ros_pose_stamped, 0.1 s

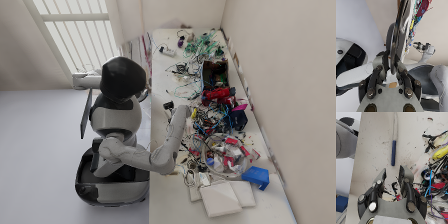R 342 43 103, -15 38 -91, 93 37 0, 34. L -56 447 18, 86 -35 -38, 35 -14 92, 9. Camera 270 -693 1184, 3 61 -80, 100 -4 0
right_pose: {position: {x: 0.3424, y: 0.0434, z: 0.1033}, orientation: {x: -0.546, y: -0.810, z: -0.119, w: 0.174}}
right_gripper: {position: 0.0337}
left_pose: {position: {x: -0.0560, y: 0.4469, z: 0.0176}, orientation: {x: 0.690, y: 0.464, z: 0.310, w: 0.462}}
left_gripper: {position: 0.0090}

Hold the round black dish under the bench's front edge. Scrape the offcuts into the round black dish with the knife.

right_pose: {position: {x: 0.3432, y: 0.0430, z: 0.1046}, orientation: {x: -0.546, y: -0.811, z: -0.120, w: 0.171}}
right_gripper: {position: 0.0344}
left_pose: {position: {x: -0.0455, y: 0.4539, z: 0.0452}, orientation: {x: 0.684, y: 0.471, z: 0.315, w: 0.459}}
left_gripper: {position: 0.0000}
